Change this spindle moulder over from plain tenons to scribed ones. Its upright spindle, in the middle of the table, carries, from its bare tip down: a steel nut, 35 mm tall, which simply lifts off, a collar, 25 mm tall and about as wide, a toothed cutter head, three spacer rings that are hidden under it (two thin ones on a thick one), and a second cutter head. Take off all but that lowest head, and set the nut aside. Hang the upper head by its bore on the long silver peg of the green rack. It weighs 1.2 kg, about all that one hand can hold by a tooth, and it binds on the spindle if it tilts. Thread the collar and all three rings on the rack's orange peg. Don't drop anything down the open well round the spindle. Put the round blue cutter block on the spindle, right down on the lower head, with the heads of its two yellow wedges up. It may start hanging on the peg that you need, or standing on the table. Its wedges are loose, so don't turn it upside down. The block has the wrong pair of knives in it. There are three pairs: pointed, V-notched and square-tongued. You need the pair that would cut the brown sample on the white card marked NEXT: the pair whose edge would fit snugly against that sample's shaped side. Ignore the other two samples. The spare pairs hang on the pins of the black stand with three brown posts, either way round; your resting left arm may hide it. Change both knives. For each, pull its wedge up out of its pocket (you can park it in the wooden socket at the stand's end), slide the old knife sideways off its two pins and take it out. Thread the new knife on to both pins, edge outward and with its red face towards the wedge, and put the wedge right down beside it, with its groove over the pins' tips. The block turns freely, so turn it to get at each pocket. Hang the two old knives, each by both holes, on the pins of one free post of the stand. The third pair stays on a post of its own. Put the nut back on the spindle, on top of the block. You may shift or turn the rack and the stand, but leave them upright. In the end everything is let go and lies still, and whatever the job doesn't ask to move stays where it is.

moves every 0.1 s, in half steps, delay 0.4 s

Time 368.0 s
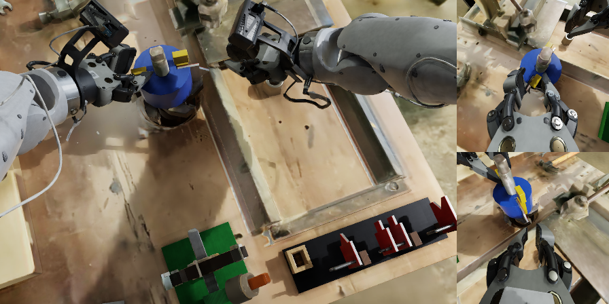C571 R500668352417550526530500595016e586583289 L464664345556558559573500431031e437580245

hold
R479508521498500495491 L490486489
R459514541498500490491 L478470477
R441514548498498490500 L469460472
R436522526498498490494 L486466478500488500500
R435528508499500493495 L504470482500476500500
R453526472 L515482482498484499500e489462475
R478520452 L509488489498492499500e488482483
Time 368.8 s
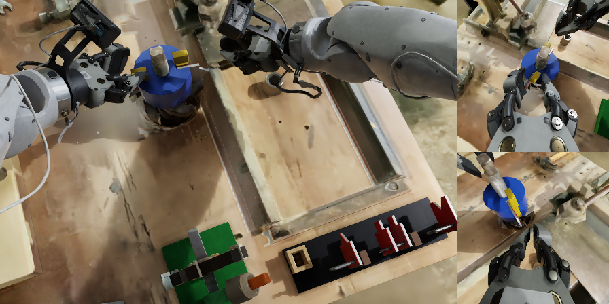C571 R496670358420554525530501595005e581586289 L461660343556557560573500432030e436576243

R497510439 L502496496
R510502441 L503500497
R508500435498502499500
R500500436498506499500e524466496
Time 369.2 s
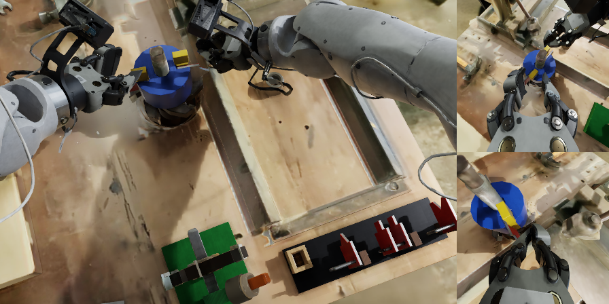C571 R487675358422557525531500595000e573592289 L461655340548557566580500441030e434568238

R485498436498508499500e515474496
R474498437499510502500
R467498443499508502500
R462498448497506501500
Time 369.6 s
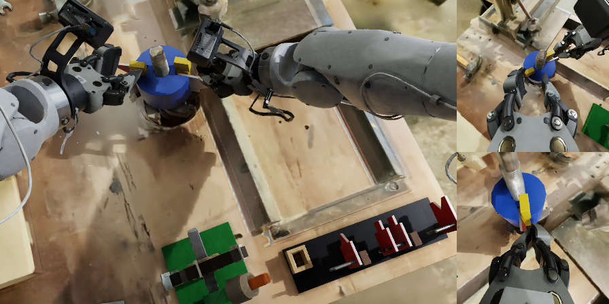C571 R488676347423557527532500595000e576585289 L461654340548557567581500442030e433567237

R463496461498504499500 L503500499500498500500
R468498470 L505498498500494500500
R508492493500496500500 L511492496500486500500
R544486509500492500500 L517486497500478500500
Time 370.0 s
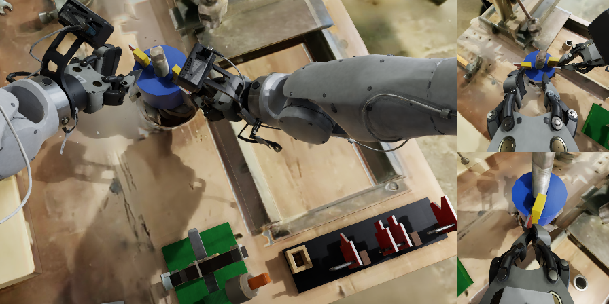C571 R484676337425557533540500592000e577581288 L461654340548557567581500442030e433567237

R552486521 L517488497500484500500
R545484536501496503514 L521490497500484500500
R544484544501492507509 L517492497500478500500
R552482564504496506506e543516507 L527492493501480498500
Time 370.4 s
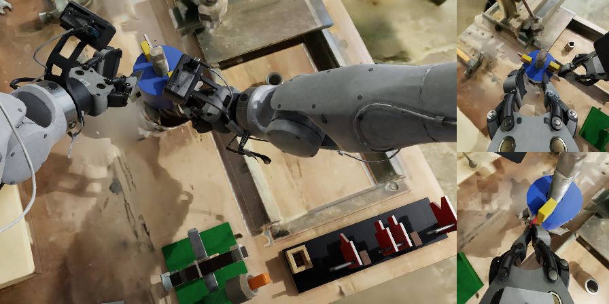C571 R480675332425557532539501592000e575580287 L461655339544557569584500446030e433566237

R551486563504496506507 L525494494500480500500
R546486563503496508508 L524494496500478500500
R547486565503496508505 L526494496500478500500e502498501
R531494543 L519496498501488498500e496502500
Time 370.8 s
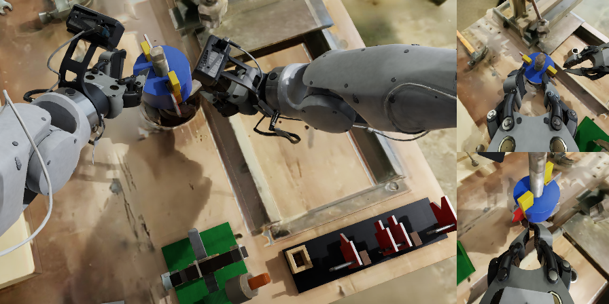C571 R491671340421555528534501594009e583579288 L464653339531558576593500462030e435561235

R513498519 L522502495501482498500
L521506492500468500500
L541510488499468497500
L540512490501468498500
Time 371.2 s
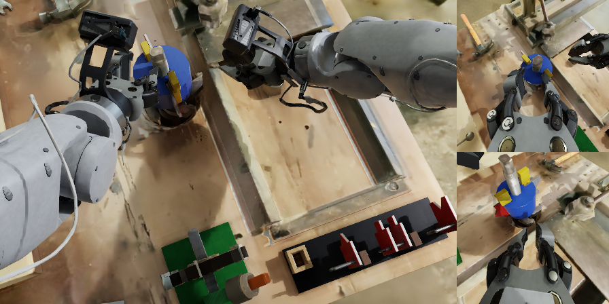C571 R499668351418551526530501595015e588583289 L468653338519558580597501477030e437559235

L537514491500466500500
L540516490498468499500e519538531
L528508495499482497500e509526519
L523508497501484498500
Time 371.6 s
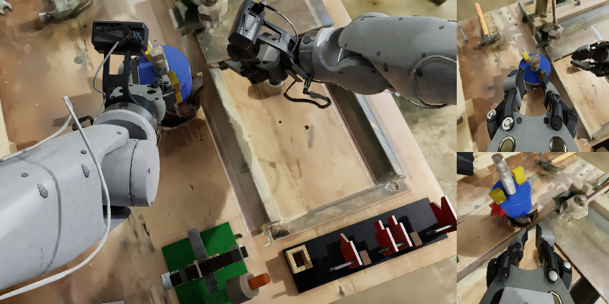C571 R500668352418550526530500595015e589584289 L470653337503557582600500496030e440560237

L514504498502478501500
L527510495501482498500
L516506499501488498500e539496511
L512504499500490500500e546486510
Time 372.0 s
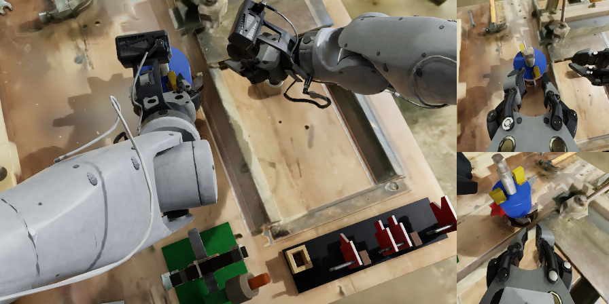C571 R500668352418550526530500595015e589584289 L476656335484558580598500520030e444566243

L506496501501486503500
L511496501502484501500
L516502499502486501500e549496509
L514504498500488500500e555488505
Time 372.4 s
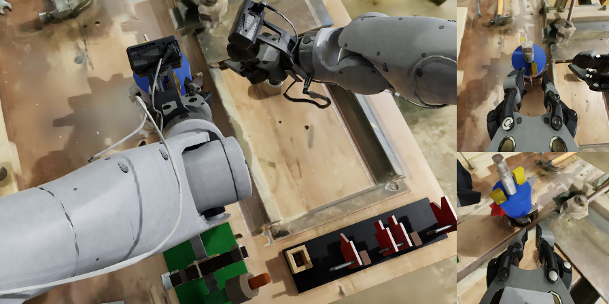C571 R500668352418550526530500595015e589584289 L479658333475558577595499531030e449569246

L505494504501494503500
L498492508
L498496504
hold
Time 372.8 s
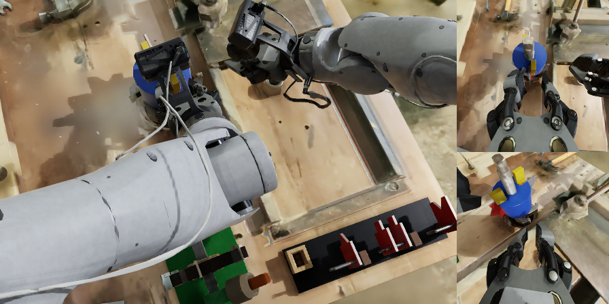C571 R500668352418550526530500595015e589584289 L481659332467558574591500542030e456568248

hold
hold
L492508512
L487518523
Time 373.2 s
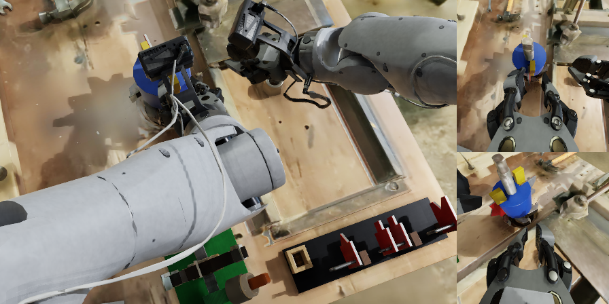C571 R500668352418550526530500595015e589584289 L481658333465558574590500543030e460568248

L487526525
L487528523e523514508
L488524521e525510507
L487516518
L494508513502498501470
L499508502500498500470
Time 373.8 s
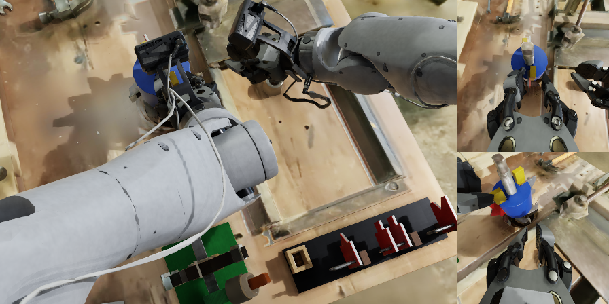C571 R500668352418550526530500595015e589584289 L479661337465558574590500543030e461570249

L503506499500500500482
L501504498500500500488
L501504498498500499488
L501506498498500499488
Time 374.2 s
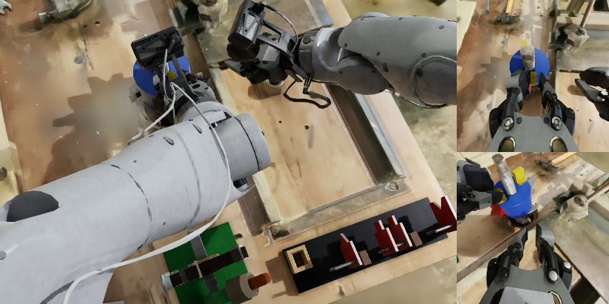C571 R500668352418550526530500595015e589584289 L477663340464557574590500544016e463571250

L501504498
L502504496
L502504496
L501504498
L501504498
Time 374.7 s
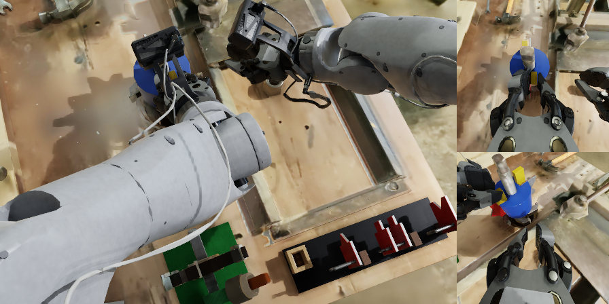C571 R500668352418550526530500595015e589584289 L477663341464557574590500544013e464571250

L501504498
L501494498
L501484498
L501472498
L502460501
L502454501
L501452503
L499452502e510462483
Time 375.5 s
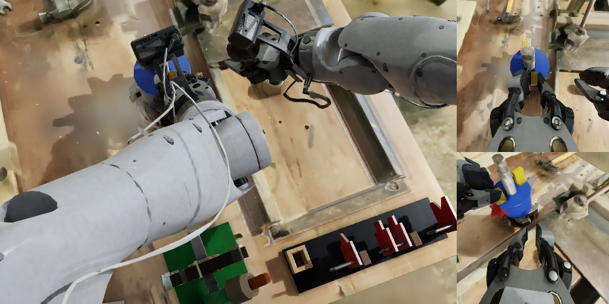C571 R500668352418550526530500595015e589584289 L477662340464558573590500544013e463570250

L498452504e513462482
L498450504
L499450502
L488460477506514501490
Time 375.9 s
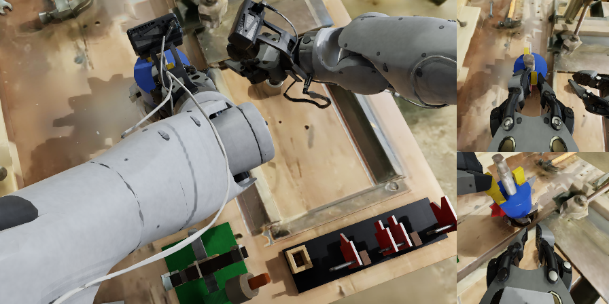C571 R500668352418550526530500595015e589584289 L477655340464558573590500544013e463565248

L476468456511530501490
R489500486496512494500 L462482439508534502490
R478498472490526489500 L461486436508534502490
R465490456486528487500 L462498439511534501490
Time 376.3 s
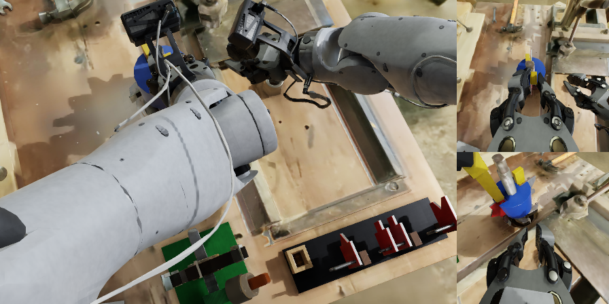C571 R500668352418550526530500595015e589583289 L478647339466557574591500542013e463558244

R465486456487528485500 L462510443511534501490
R465488456487526485500 L462526449508534502490
R465488457489526486500 L461534456508534502490
R466490458489528486500 L460546462508534502490
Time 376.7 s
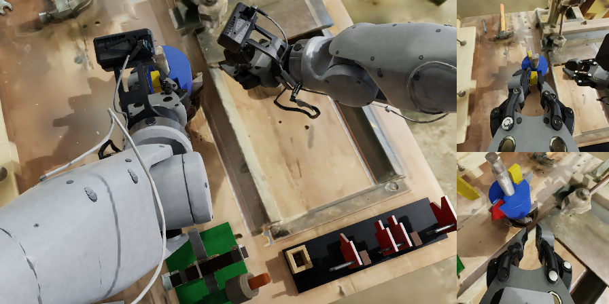C571 R498669350425556534543503590015e587579288 L473644328487552584598497517013e451550235

R465492457487528485500 L461556465508532502490e447542505
R463492457487528485500 L461560465509532500490e448552509
R464490459489526486500 L461556469507530499490
R473492472494514493500 L471540482504518502490
